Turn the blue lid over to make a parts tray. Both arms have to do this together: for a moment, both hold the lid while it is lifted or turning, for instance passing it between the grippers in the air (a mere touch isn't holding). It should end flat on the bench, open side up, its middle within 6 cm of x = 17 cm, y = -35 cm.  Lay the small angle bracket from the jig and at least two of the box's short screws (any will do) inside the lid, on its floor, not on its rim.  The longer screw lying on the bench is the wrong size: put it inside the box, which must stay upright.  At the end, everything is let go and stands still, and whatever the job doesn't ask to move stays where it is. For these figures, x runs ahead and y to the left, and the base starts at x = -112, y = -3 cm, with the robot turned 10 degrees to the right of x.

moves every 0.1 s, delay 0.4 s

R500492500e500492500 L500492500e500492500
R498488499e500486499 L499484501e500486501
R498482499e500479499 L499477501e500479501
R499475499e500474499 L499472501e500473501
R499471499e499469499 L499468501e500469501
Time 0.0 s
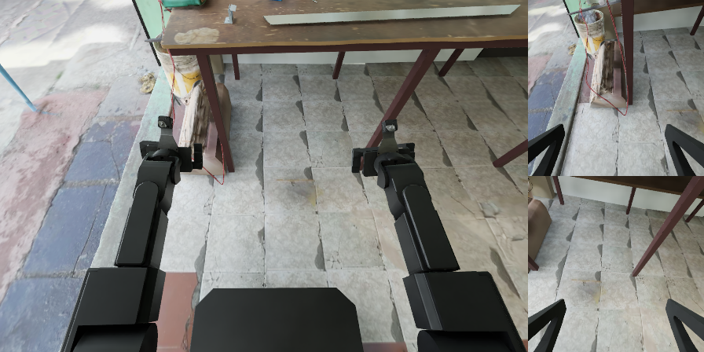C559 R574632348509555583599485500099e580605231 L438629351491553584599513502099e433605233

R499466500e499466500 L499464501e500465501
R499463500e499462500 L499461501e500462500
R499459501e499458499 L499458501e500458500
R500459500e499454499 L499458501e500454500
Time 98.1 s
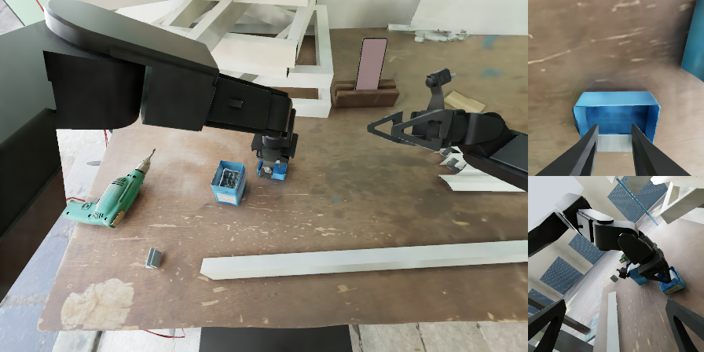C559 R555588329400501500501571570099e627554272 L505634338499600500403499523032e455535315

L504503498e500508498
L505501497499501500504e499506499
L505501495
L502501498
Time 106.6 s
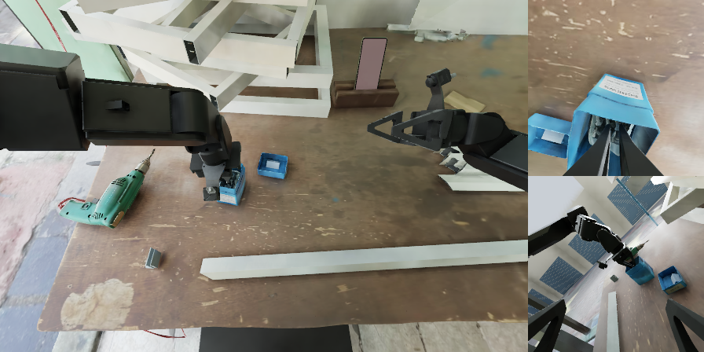C559 R555588329400501500501571570099e627554272 L476624321508600496400508496008e415534305

hold
hold
L503501501
L504503501
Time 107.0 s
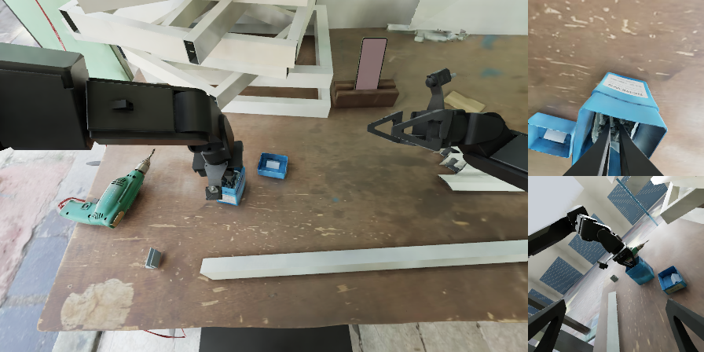C559 R555588329400501500501571570099e627554272 L477624322509600497400508497008e416535305

L504505501
L502506499
L500504499
L500502499
hold
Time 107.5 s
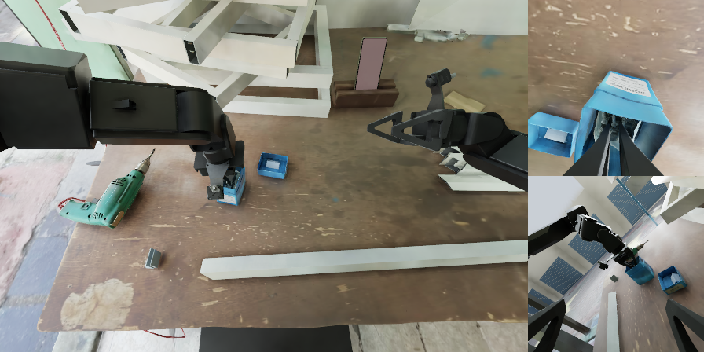C559 R555588329400501500501571570099e627554272 L478625322509600497400509497008e417535306

hold
hold
L501503499
L501505499
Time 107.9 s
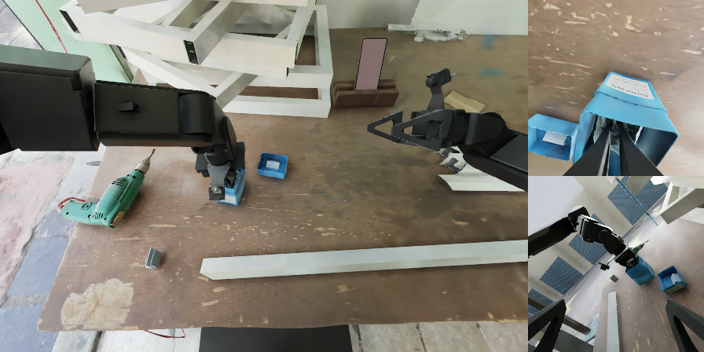C559 R555588329400501500501571570099e627554272 L478625322508600497400508497008e417536306

L501506499
L500506500
L500504500
L500502500
L500502500500499501491
L500502500500499501491
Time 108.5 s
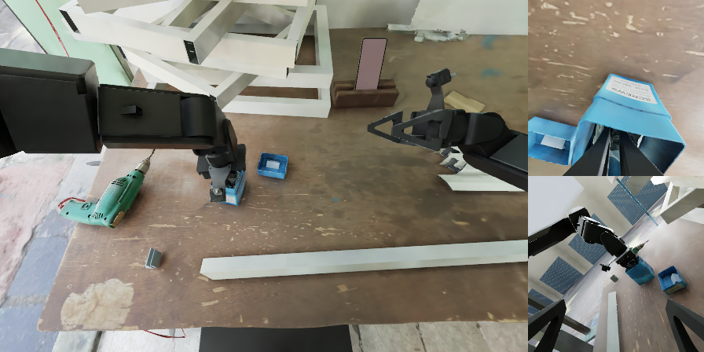C559 R555588329400501500501571570099e627554272 L479627322509600497400509497009e417537306

L502502499
L500502498
L500502498
L500502498
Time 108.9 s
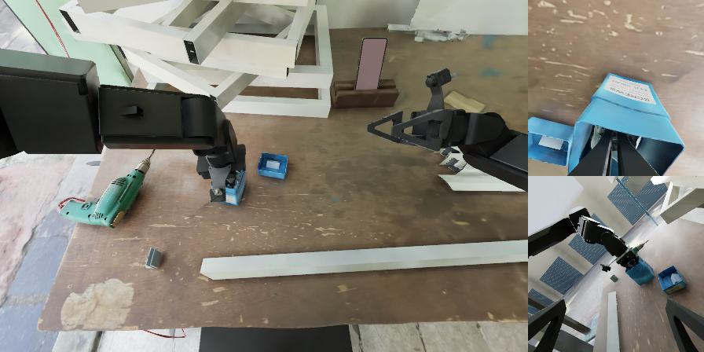C559 R554588329400501500501571570099e627554272 L479627322508600497400508497005e418537306

L500502498
L500502498
L500502498
L500502498
L500502498
L500502498
L500502498
L500502498
L500502498
L500502498
L500502498
L500502498
L499495498
L499488498
L499472499
L497457501
L504452509
L505456515502500500496
L515478515498500503496
